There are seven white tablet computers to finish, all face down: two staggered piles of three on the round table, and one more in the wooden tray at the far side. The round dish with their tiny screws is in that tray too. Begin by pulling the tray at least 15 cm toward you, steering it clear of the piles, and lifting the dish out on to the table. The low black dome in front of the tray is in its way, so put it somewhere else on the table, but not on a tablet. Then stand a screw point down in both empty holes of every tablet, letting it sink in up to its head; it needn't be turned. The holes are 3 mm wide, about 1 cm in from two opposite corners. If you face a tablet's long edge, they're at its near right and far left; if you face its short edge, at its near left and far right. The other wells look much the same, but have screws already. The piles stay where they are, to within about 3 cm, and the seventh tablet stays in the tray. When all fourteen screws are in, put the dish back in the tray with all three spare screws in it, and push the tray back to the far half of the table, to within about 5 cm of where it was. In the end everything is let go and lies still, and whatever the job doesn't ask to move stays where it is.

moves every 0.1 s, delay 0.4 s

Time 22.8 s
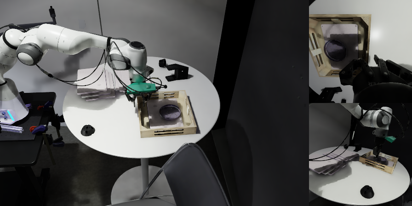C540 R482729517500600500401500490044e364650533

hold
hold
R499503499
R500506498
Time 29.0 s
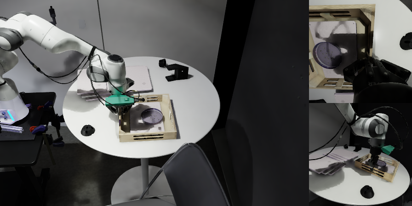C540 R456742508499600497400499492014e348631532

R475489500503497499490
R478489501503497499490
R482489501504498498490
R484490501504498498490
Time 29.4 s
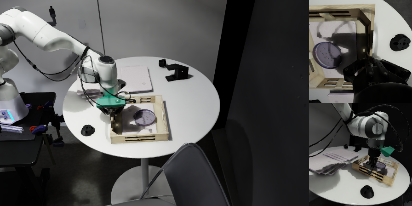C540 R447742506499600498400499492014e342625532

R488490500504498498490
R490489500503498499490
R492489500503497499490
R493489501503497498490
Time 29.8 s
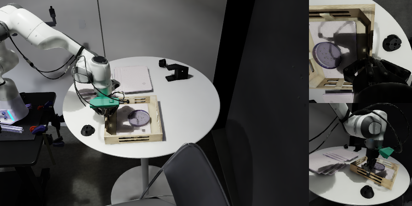C540 R440742505499600498400499492014e337622533

R493490500503497498490
R494490500503498498490
R494490500503498498490
R497490501503498499490
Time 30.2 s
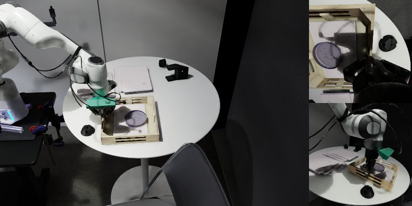C540 R436742504499600498400498492014e335620534

R499490501503498499490
R501490502503498499490
R502490502503498499490
R502490502503498499490
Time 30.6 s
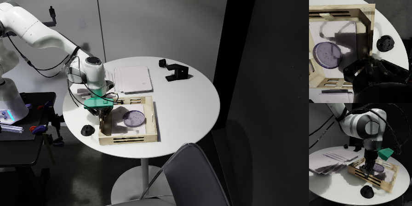C540 R434742504499600498400499492014e333619534

R502490502503498499490
R502491502502498499490
R501493502
R501495502
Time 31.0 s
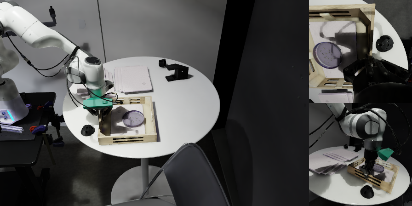C540 R433742504499600498400499492014e333619534

R501498501
R502499500
R502500499
R502500499
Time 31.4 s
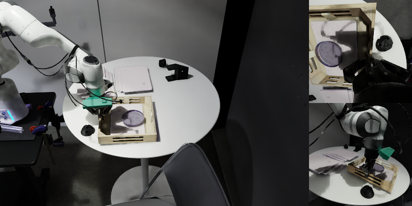C540 R433740504500600500400500490014e332619534

R502503499
R501506500
R501508500
R500511500
R500511500
R500511500
R500511500500500500529
R500511500500500500529
R500510500500500500529
R500510500500500500520
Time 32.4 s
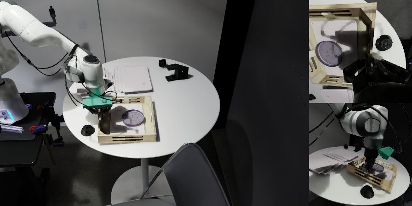C540 R433740504500600500400500490014e331618534

R499510500500500500511
R499509500
R499506500
R500503499
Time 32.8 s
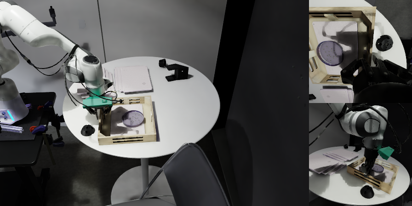C540 R433740504501600500401501490037e331618534

hold
hold
R500498499
R500498499
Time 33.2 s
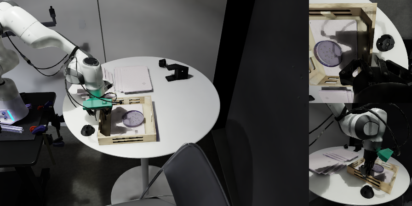C540 R433742505501600501401501490044e332619534

R500498499
R500495499
R500491499
R500483499
R499475499
R497469500
R495466501
R498467502501500502481
R501470504501500503481
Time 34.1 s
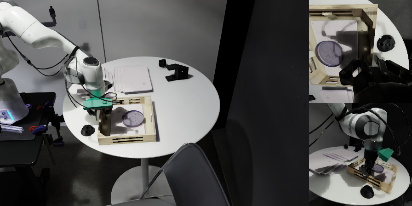C540 R434741504502600500401502490044e332619534

R516479506502500503484
R529487509502500502494
R541495510
R546502510502501503500
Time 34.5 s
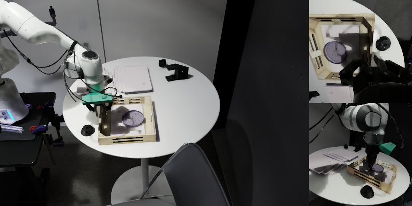C540 R435733503502600499401502490036e330617535

R541506508502502503500
R537507506501502504500
R531506504500502503500
R527504503500502503500
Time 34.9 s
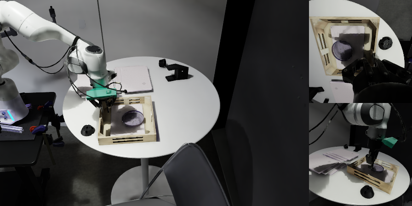C540 R442728504503600499401503488024e332618535

R523502503500502503500
R518501503499503503500
R515501503499503503500
R513502504499503503500
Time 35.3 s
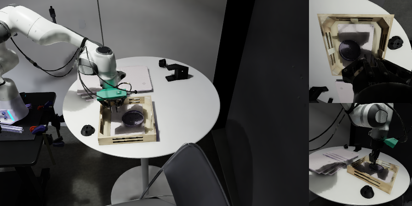C540 R452729506503600501401503488024e339624532

R511503504499502504500
R510504503499502504500
R507504503499502503500
R505505502499502503500
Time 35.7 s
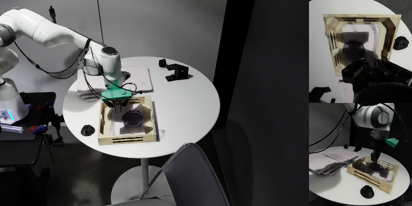C540 R457730506503600501401503488024e343627531

R502503502499502503500
R502502502499502503500
R501500503499503503500
R501500503499502503500
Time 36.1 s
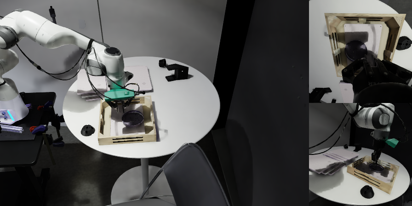C540 R459731507503600501401503488024e345629531

R500500503499502503500
R500500503499502503500
R501500502499502502500
hold
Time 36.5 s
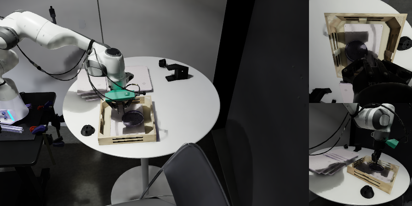C540 R460731507502600501401503488024e346629531

hold
hold
hold
hold
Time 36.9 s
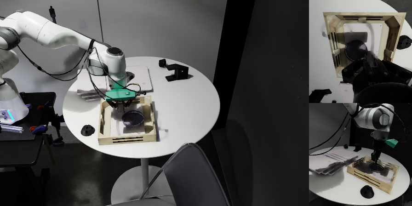C540 R460731507501600500401501490024e347630531

hold
hold
hold
R500501500500497500500
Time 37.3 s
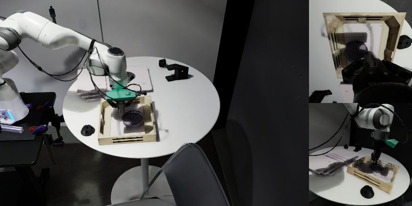C540 R460731507500600500400500490024e347630531

R500502498500494500500
R502504495500487500500
R504507492501481500500
R506509489501476500500
R507511486501473500500
R507511485502471500500
